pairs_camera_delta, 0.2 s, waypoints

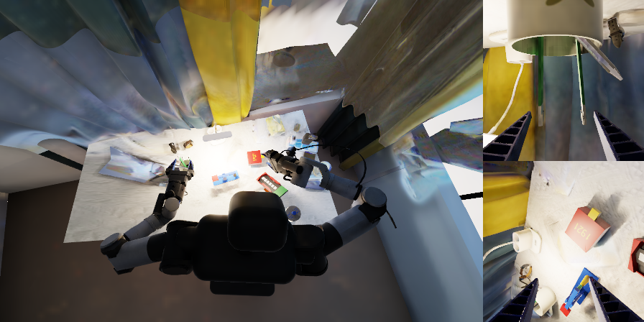R 124 -13 1156, -41 -25 88, 47 77 44, 59. L -312 0 1189, 5 -77 64, -100 -6 0, 77. Camera 1297, 1 -30 -95

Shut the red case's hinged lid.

R: position x=+0 y=+0 z=+0 grip=+1 | L: position x=+0 y=+16 z=-26 rotation rx=+0.0 ry=+0.1 rz=+0.0 grip=+1
